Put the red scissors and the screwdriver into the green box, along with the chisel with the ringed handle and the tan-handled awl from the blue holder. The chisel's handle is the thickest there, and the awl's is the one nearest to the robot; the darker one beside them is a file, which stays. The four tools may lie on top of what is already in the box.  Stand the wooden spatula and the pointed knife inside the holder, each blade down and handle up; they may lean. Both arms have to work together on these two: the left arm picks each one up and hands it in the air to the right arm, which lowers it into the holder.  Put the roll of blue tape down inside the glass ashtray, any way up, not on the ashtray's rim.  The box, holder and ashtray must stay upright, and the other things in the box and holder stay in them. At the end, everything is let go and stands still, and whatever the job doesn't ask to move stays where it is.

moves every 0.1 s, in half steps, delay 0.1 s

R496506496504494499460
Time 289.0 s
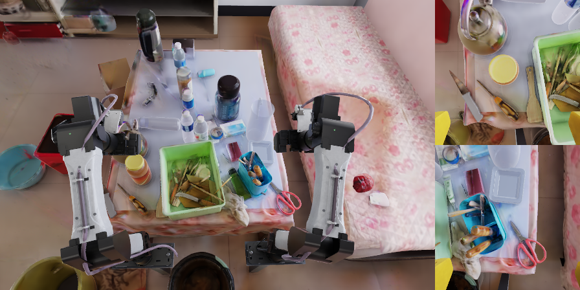C557 R568664351497588547600501505094 L428665348498588547600502501095

R492512491507490499460
R480522477518476496464
R468524467530464496482
R454534453538450496491
R447542449542442495500
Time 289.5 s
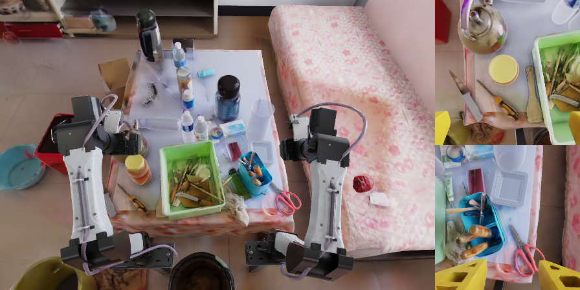C557 R566670348494583555599497515038 L428665348498588547600502501095

R440552444545432492500
R434556444548426492500
R428558444551422492500
R421558446555418491500
R420554450557416492500
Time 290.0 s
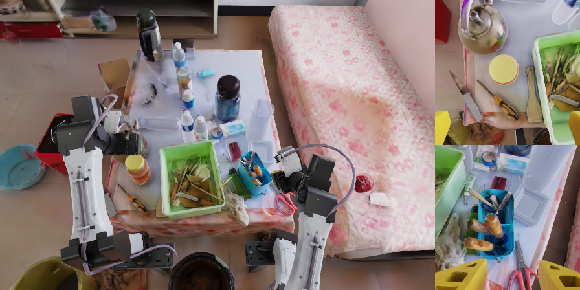C557 R558684336476564573588482545038 L428665348498588547600502501095

R420550453558416491500
R427544474554428492500
R434544492548440495500
R450542512534460497500
R462544518517474503500
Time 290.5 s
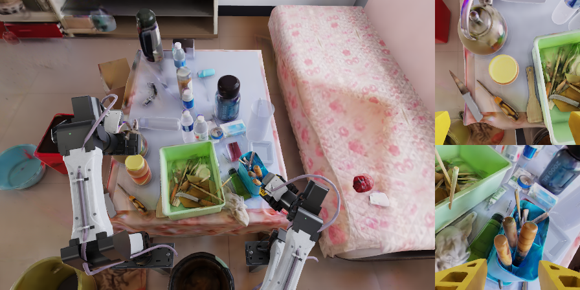C557 R549698332451546574563461567038 L428665348498588547600502501095

R472534517506486506500
R482530513497494508500
R490522507494500508500
R494516500491502508500
R496510499494500506500
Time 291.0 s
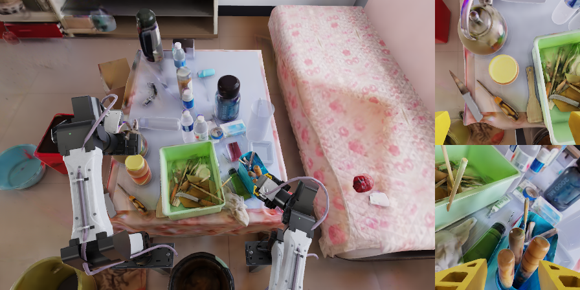C557 R545704336445541573557455569038 L428665348498588547600502501095

R496506499496500504500
R496504499
R496506499
R496504499
R496504499
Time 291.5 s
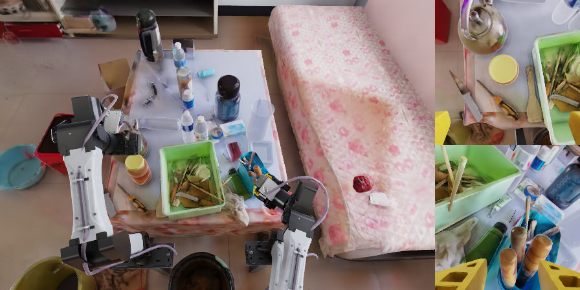C557 R545704335445542572558457569038 L428665348498588547600502501095

hold
hold
hold
hold
R500508506
R499518510501500496500
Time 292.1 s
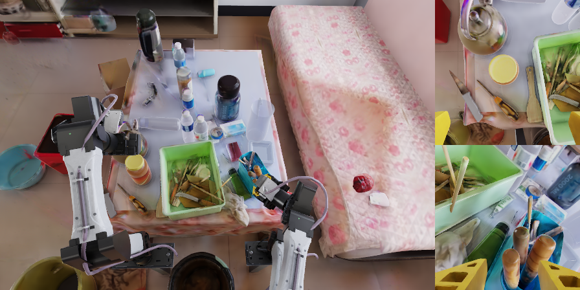C557 R544705335444541572558458570038 L428665348498588547600502501095

R497532514
R498538518496504496500
R501538518494504497500
R503536517493506499500
R503528514494506500500
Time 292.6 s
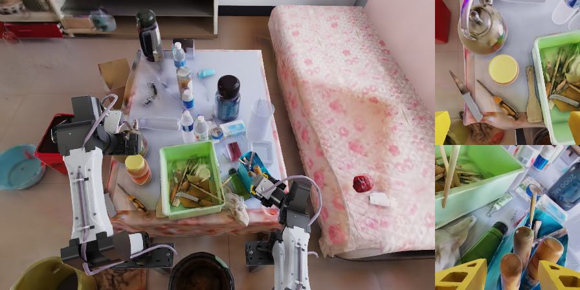C557 R543710339444542572556455570038 L428665348498588547600502501095

R501522510
R503514506
R503508503
hold
hold
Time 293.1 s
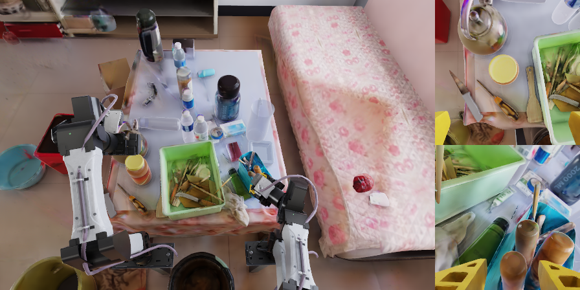C557 R543714341445543572558457569038 L428665348498588547600502501095

hold
R503500500501500499462
R501500501501500499462
R500500500501500499482
R501500499500500500482
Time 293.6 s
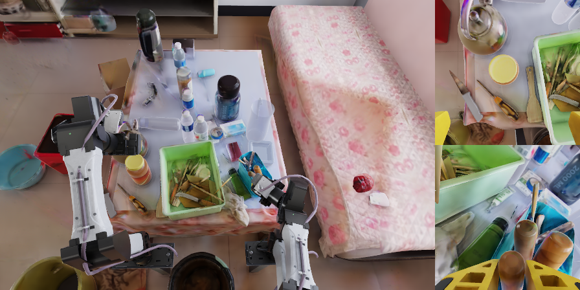C557 R543714341446543572558457569018 L428665348498588547600502501095

R501500499500500500482
R499480501
R497462503
R496432504
R494406508507500499490
R494376511513498499490
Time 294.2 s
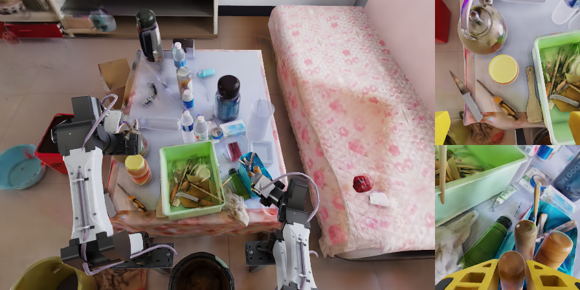C557 R543711340446547570558460571018 L428665348498588547600502501095

R496364510513500499490
R496352510513500499490
R496348507511500500490
R484370504503506500490
R475394500496508499490
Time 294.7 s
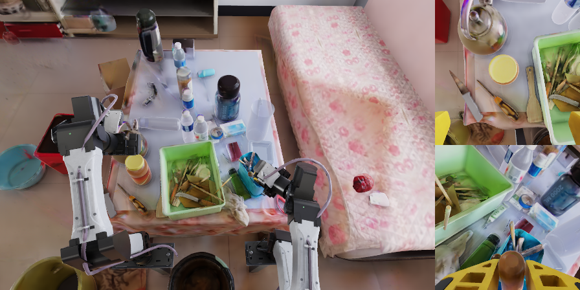C557 R541688340445546570557459571018 L428665348498588547600502501095

R462428495482518498490
R459448498472528497490
R452466500463538500490
R450474507460548500490
R433478512455556502490
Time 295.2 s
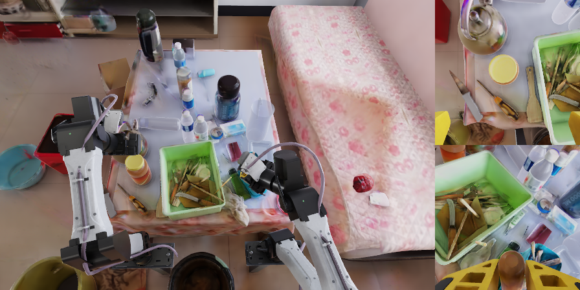C557 R527679335447560559555471579018 L428665348498588547600502501095

R416478518452562505490
R398478522450566510490
R387478522450566512490
R377480520450566518490
R370482516450562521490
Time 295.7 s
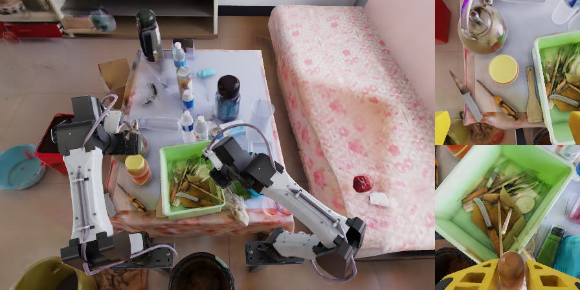C557 R501683335466586538575500566018 L428665348498588547600502501095

R370494525449558519490
R371512532448552518490
R384540550449544517490
R393560560452536517490
R409580567460530517490
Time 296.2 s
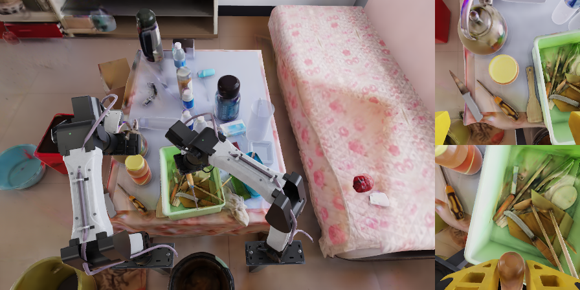C557 R478691342473594519590518539018 L428665348498588547600502501095

R422592572467530515490
R429602559473526515490
R435608548476522515490
R456606527470512510490
R476604513465502504490
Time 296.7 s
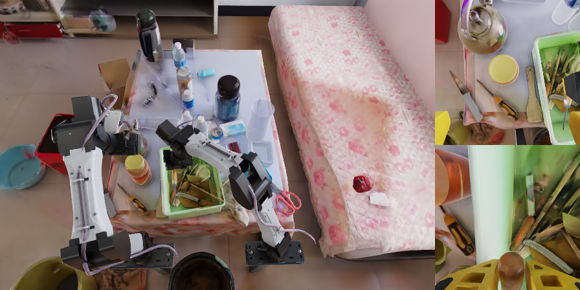C557 R464718353471596504594527519018 L428665348498588547600502501095

R483590508465496504490
R484574507469492505490
R484558507482492510490
R483554508491492511490
R483540508497494511490
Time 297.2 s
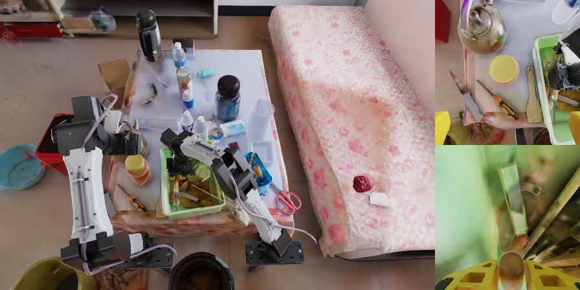C557 R463739354474595484595528512018 L428665348498588547600502501095

R496542501497496506490
R501532499
R504518499
R501508501
R500504503
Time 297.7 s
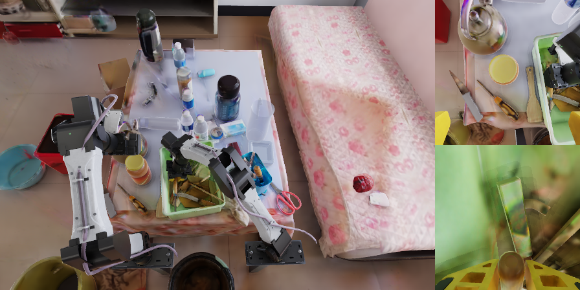C557 R462745354472595484594530513018 L428665348498588547600502501095

R500504503
R500504503
R500504503
R500504503
R500504503
hold
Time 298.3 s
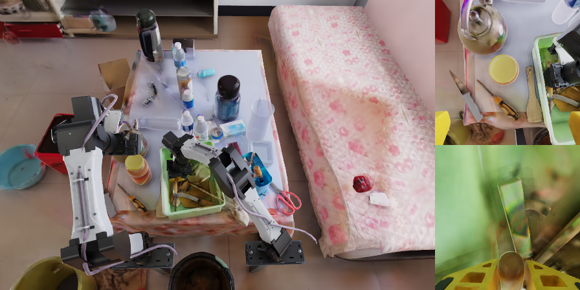C557 R462745354471594483594532514018 L428665348498588547600502501095

hold
hold
R500502503500500500514
R499502501500500500511
R499502501501500499509
R497494503
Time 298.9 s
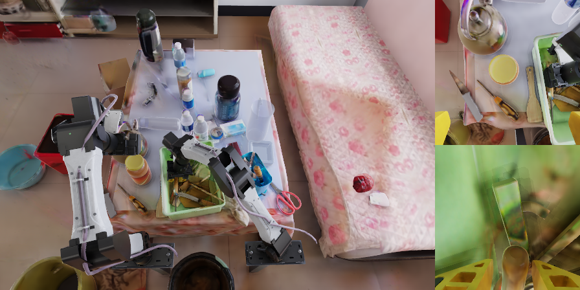C557 R462746354471594482594532514028 L428665348498588547600502501095

R497490503
R499490504
R497472503
R497452503
R497422506514504503500
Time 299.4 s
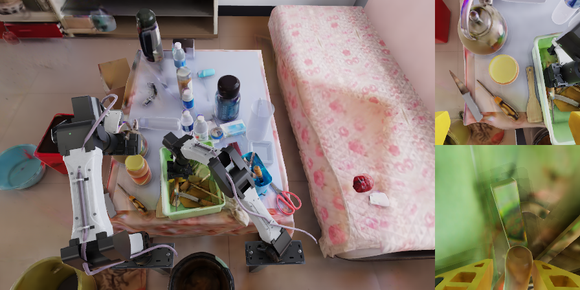C557 R463746354472594481594531514028 L428665348498588547600502501095

R493398510528510509500
R494362511544516510500
R496338504549520510500
R490340501547514499500
R491356506541510488500
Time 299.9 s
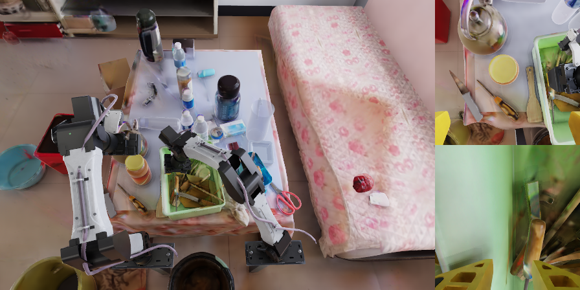C557 R461727355467594501593532516028 L428665348498588547600502501095

R497380517531500480500
R497388528530494482500
R525402537528480486500
R555422536527468487500
R595430530523456495500
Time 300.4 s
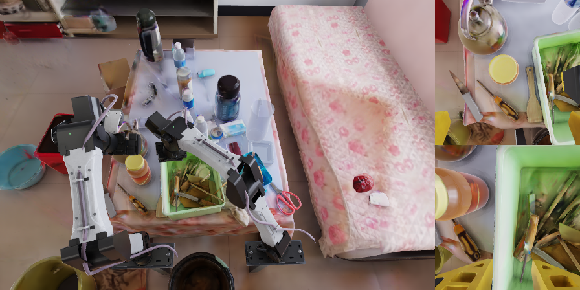C557 R462704357476596516595519526028 L428665348498588547600502501095

R624414532525448506500
R644404518528442514500
R643412500528436520500
R639444478527430519500
R635472468525426517500
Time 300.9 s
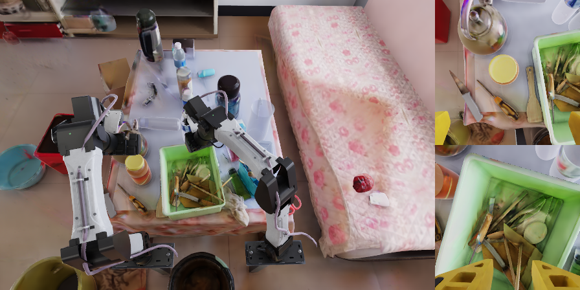C557 R490692365468592524584515552028 L428665348498588547600502501095

R630496461528424514500
R626506457534424514500
R618512454535424516500
R611514453537424517500
R598506457531422523500
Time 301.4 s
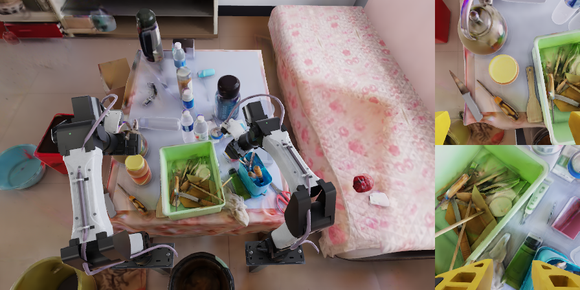C557 R522694362454586523560510580028 L428665348498588547600502501095

R589498457525420526500
R574486467522422531500
R565480486524424536500
R551480500527434536500
R542486506528442531500
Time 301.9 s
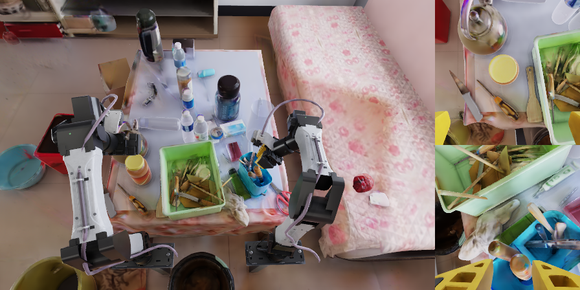C557 R545696354437577501524519595028 L428665348498588547600502501095

R517514506528456523500
R499538504525470517500
R484542498515484513500
R479542490503492511500
R482526490499498510500
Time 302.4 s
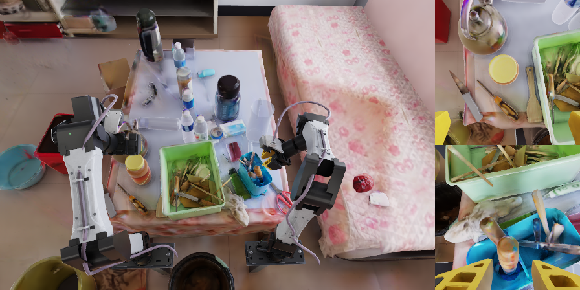C557 R550702355431572494500508600028 L428665348498588547600502501095

R485512490499500510500
R483502491499500510500
R484498493499500510500
R484498493497502508500
R484498493497502508500
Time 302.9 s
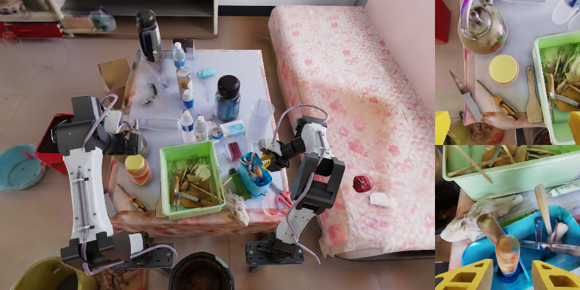C557 R549705355430571494499508600028 L428665348498588547600502501095

R487498493497502508500
R492496497
R494496500
R497498500
hold
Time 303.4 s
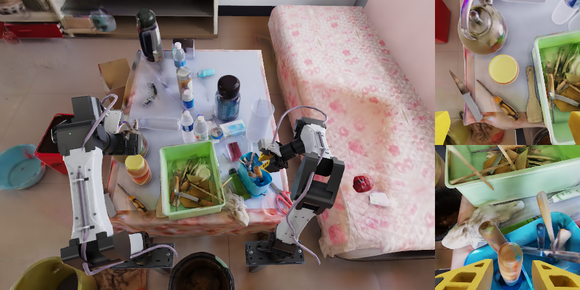C557 R548705354427568494499508600028 L428665348498588547600502501095

hold
hold
R497514494497500497515
R493530493499498496515
R492544491497500494508
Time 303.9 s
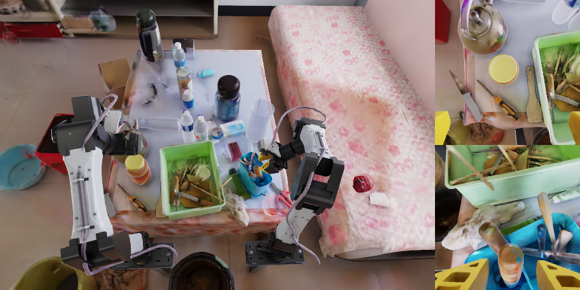C557 R547706354427568493499508600039 L428665348498588547600502501095

R492548491496500496500
R494542491496502496500
R497536494496502496500
R501522496494502497500
R503512497494502497500
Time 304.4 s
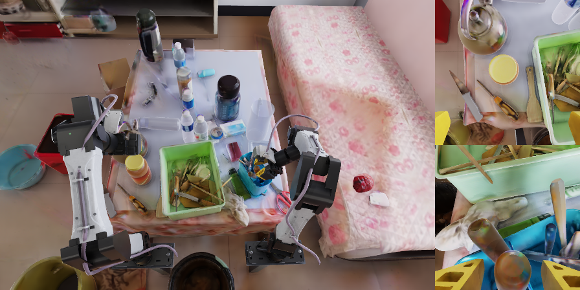C557 R545714353428569493498508600042 L428665348498588547600502501095

R503508500496502496500
R504508499496502496500
R504508499
R506508500
R506508500
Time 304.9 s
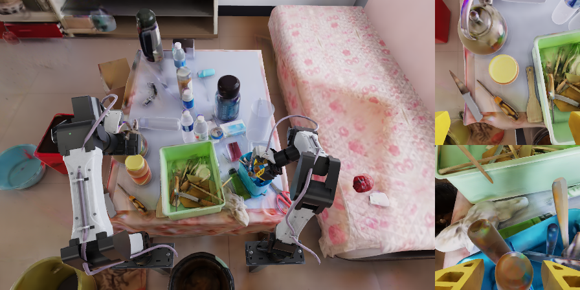C557 R545715353428569493498508600042 L428665348498588547600502501095

R503506500
R503506500
R501504499
hold
hold
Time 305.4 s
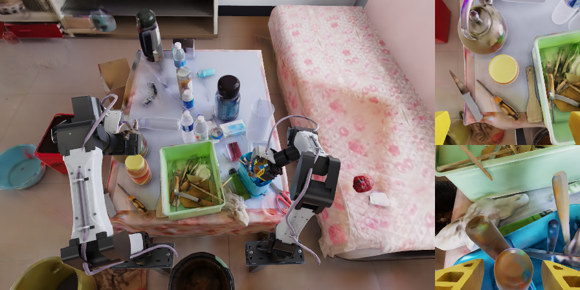C557 R545715352429570493499510600043 L428665348498588547600502501095

hold
R500500500499500501460
R500500500500500500460
R500500500500500500474
R500500500501500501474
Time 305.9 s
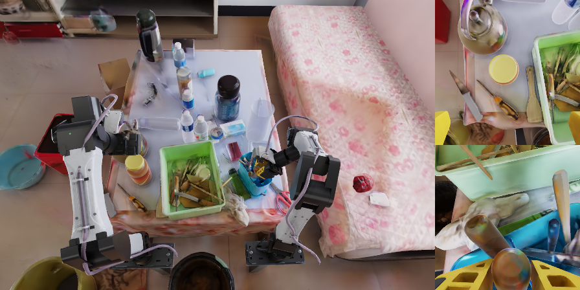C557 R545716352429570492499510600026 L428665348498588547600502501095

R500500500501500501474
R496480499
R494462497
R492440497503508500490
R490422504513516499490
R490404510524530496490
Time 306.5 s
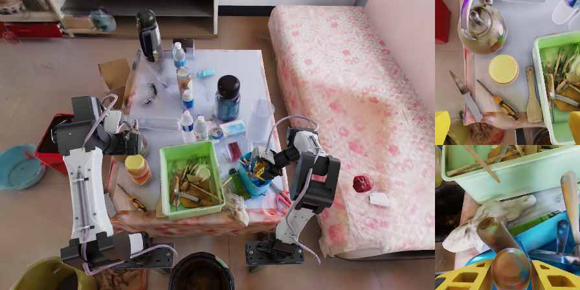C557 R545714350429570490500514599026 L428665348498588547600502501095

R489398508527542496490
R484392501527558499490
R477386494523568503490
R476378490523578506490
R479376487520584506490
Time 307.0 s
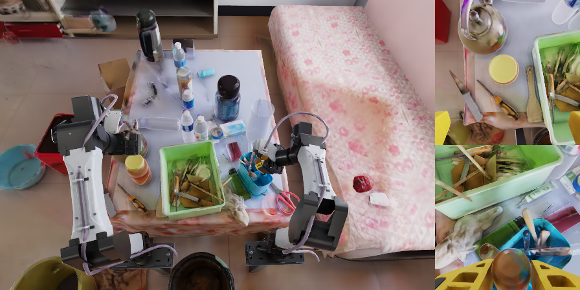C557 R543695352437572528529488595026 L428665348498588547600502501095

R469394480500582503490
R458414480483580500490
R441432488468574496490
R434430498466572491490
R418436508465570493490
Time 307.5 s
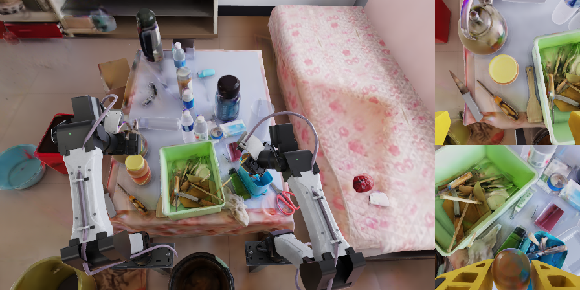C557 R528679345454578543558489580026 L428665348498588547600502501095

R404444513465570495490
R390452516467568501490
R380456518472566508490
R373466519472564514490
R368476517472560517490
